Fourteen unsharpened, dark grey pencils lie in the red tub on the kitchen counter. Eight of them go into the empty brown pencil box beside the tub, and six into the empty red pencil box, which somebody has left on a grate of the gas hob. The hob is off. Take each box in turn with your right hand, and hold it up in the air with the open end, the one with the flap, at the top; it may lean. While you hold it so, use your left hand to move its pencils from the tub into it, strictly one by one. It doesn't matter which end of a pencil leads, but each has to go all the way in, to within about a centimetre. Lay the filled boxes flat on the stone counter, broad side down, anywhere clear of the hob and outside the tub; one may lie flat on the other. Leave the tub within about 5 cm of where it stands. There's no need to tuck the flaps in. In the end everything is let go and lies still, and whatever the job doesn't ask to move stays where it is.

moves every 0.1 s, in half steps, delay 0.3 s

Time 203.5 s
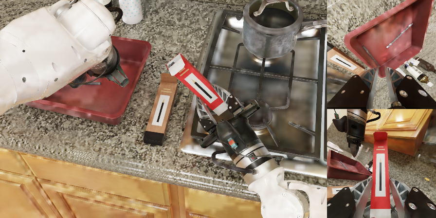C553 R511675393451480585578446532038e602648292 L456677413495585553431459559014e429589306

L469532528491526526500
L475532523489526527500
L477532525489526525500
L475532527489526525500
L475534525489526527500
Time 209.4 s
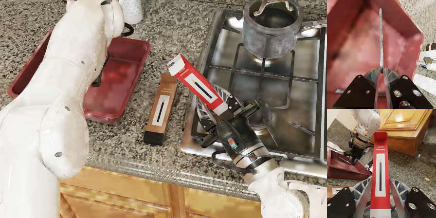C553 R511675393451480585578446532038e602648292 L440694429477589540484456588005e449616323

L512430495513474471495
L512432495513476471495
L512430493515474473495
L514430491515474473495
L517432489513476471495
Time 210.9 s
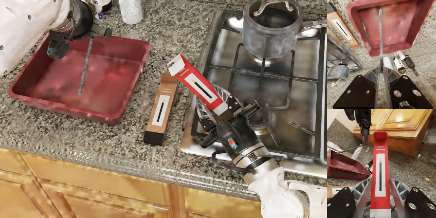C553 R511675393451480585578446532038e602648292 L451650420510577563408483535005e420586298

L519440477513476473495
L519442475513476473495
L519444475513474473495
L521446471513474473495
L523446471513474473495
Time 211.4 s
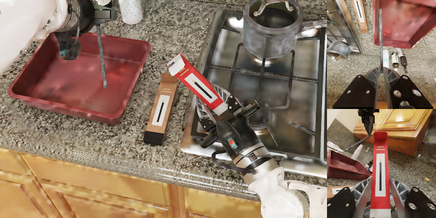C553 R511675393451480585578446532038e602648292 L456637414512568573401505512005e415581288

L523448469513474473495
L525450469513474473495
L524452467513474473495e489498479
L528454467513476473495e491498482
L529466471509482478495
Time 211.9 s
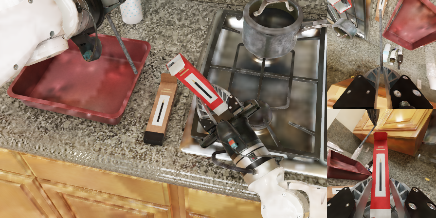C553 R511675393451480585578446532038e602648292 L461625407509557582405530490005e412578280

L521476477505486486495
L513482483506488490495
L511482487506492492495
L508486490504494494495
L508488490502494496495
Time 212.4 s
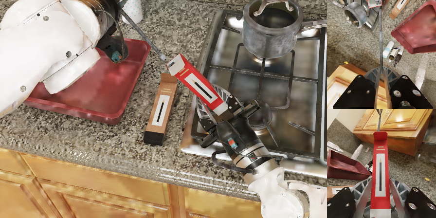C553 R511675393451480585578446532038e602648292 L467619401505550587415548478005e412577276

L510492490
L512492491502496498495
L508492492504496498495
L504494494
L500494498
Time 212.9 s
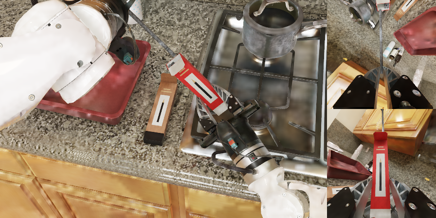C553 R511675393451480585578446532038e602648292 L471617398504547588420554475005e413576276

L498492500
L498492500
L498492500
L498492500
L498494500
L498496500
L498496502
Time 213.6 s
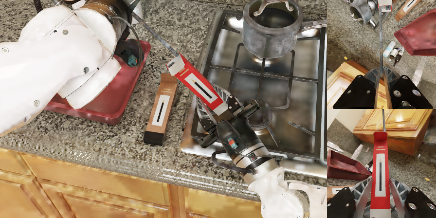C553 R511675393451480585578446532038e602648292 L472617397503546589420555474005e413576276

hold
hold
hold
hold
L504508500498500502495
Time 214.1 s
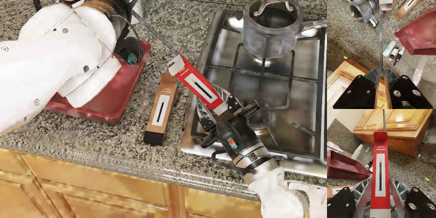C553 R511675393451480585578446532038e602648292 L471616398503546589420555474005e414576275

L508514500496500506495
L518526499
L522532499
L534548496
L542560494
L534548494
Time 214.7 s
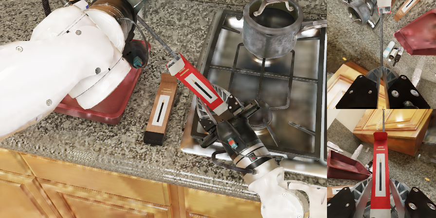C553 R511675393451480585578446532038e602648292 L473618398501547588419552473002e416575277

L500500500
L500500500
hold
L504514498
hold
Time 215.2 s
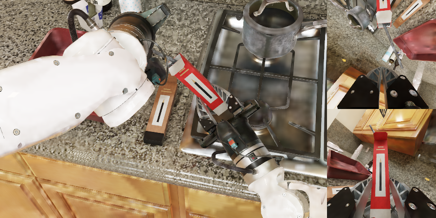C553 R511675393451480585578446532038e602648292 L479626397502547588419552473000e420575281

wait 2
L498494492500500500517
L495486486500500500517
L491474476500500500513
L486466469
L487464471
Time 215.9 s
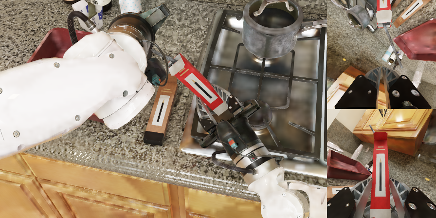C553 R511675393451480585578446532038e602648292 L479627396501547588419552473009e419575280

L489468475
L493482484
L498494494
hold
hold
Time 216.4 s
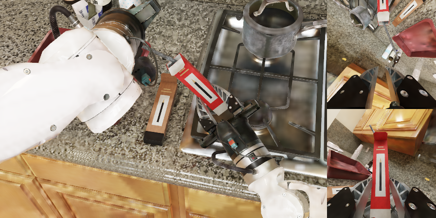C553 R511675393451480585578446532038e602648292 L476619390501547588419552473016e415574274

hold
L492516502497500488500
L486528507495500478500
L477546511492502468500
L475554513490502462500
L471560513490502460500
L475554513492502464500
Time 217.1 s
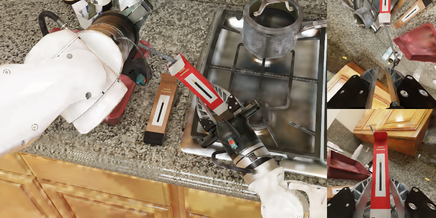C553 R511675393451480585578446532038e602648292 L475622390507548587425560473016e410578274

L482538507493500478500
L492530510495500486500
L497524516497502488500
L493528518497500488500e483530515
L497516518500500492500e493520516
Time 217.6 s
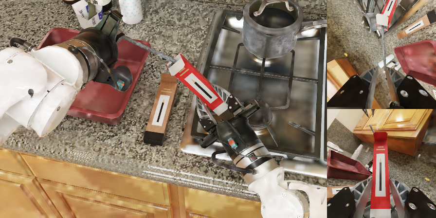C553 R511675393451480585578446532038e602648292 L469633393522550584444577469016e396590276

L503510518
L503504516
L503506514
L503504512
L503504512
